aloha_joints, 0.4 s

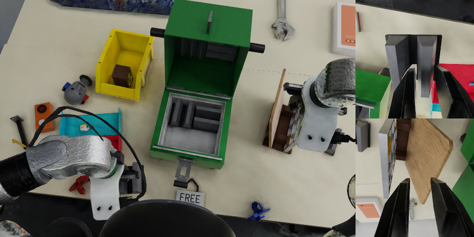R joints -111 -63 82 50 -16 -84 64, 346 -214 193, 25 0 -97, 9 100 2, 18. L joints -63 76 -50 -31 6 -23 -83, 187 131 91, -1 -9 -100, -17 98 -9, 15. Camera 81 -3 683, 40 4 -92, 11 -99 0
[-1.095, 1.326, -0.881, -0.548, 0.103, -0.394, -1.453, 0.19, -1.933, -1.105, 1.434, 0.879, -0.277, -1.467, 1.123, 0.22]

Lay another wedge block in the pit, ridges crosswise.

[-1.604, 1.069, -1.059, -0.035, -0.242, -0.685, -1.605, 0.00, -1.933, -1.105, 1.434, 0.879, -0.277, -1.467, 1.123, 0.20]
